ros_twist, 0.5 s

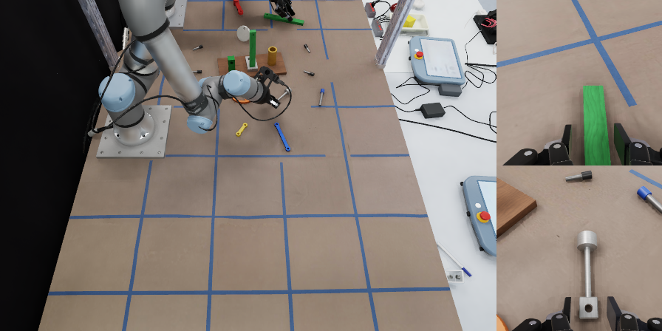R 535 -239 28, 46 45 -76, 70 -72 0, 39. L 648 301 28, 64 -21 -74, -32 -95 0, 44. Camera 426 -1138 1018, 0 51 -86, 100 -1 0

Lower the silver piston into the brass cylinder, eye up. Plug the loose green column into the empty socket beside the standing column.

right_twist: {linear: {x: 0.004, y: 0.002, z: -0.006}, angular: {x: -0.02, y: 0.00, z: 0.00}}
right_gripper: {position: 0.000}
left_twist: {linear: {x: 0.004, y: -0.002, z: -0.007}, angular: {x: 0.00, y: 0.00, z: 0.00}}
left_gripper: {position: 0.004}
